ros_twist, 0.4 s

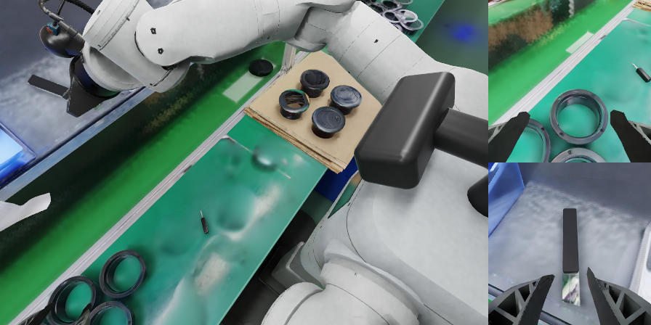R 567 132 441, 79 23 -57, 37 -92 13, 38. L 368 451 202, 47 -61 -64, -79 -62 0, 82. Camera 109 197 755, 30 -38 -87, -78 -62 0

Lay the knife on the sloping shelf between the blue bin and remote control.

right_twist: {linear: {x: -0.111, y: -0.019, z: 0.012}, angular: {x: 0.00, y: 0.00, z: 0.00}}
right_gripper: {position: 0.038}
left_twist: {linear: {x: 0.000, y: 0.000, z: 0.000}, angular: {x: 0.00, y: 0.00, z: 0.00}}
left_gripper: {position: 0.082}
